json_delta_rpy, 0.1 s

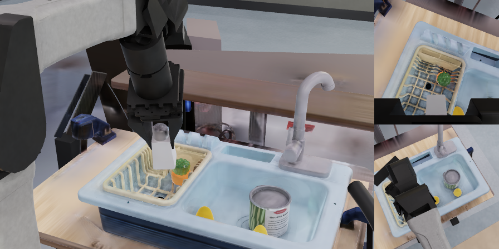R 348 0 162, 48 10 -87, 35 -93 8, 28. Camera -241 -310 520, 82 37 -44, 41 -91 0

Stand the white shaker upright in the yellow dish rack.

{"arm": {"position": {"x": 1.4, "y": 3.0, "z": -9.4}, "rotation": {"roll": -0.6, "pitch": 1.8, "yaw": 3.1}, "grip": 0.00}}
